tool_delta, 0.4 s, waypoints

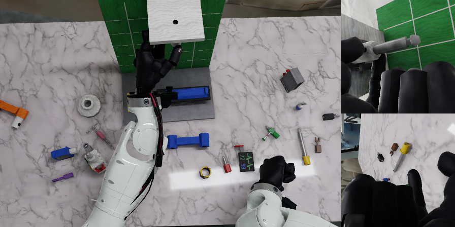R 322 1043 123, 50 86 -14, -26 -1 -97, 35, tips -21 -133 199, -8 -174 194, -30 -137 94, -13 -136 82, 2 -128 80. L 11 747 402, 81 -49 32, -36 2 93, 22, tips -31 152 184, -21 171 180, -29 139 85, -18 136 76, 1 130 70. Camera 1124, 0 96 29, 100 0 0

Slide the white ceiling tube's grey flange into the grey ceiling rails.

R500500500500500500503t501500500i500501500 L500504501500500501478t499500500i500500500
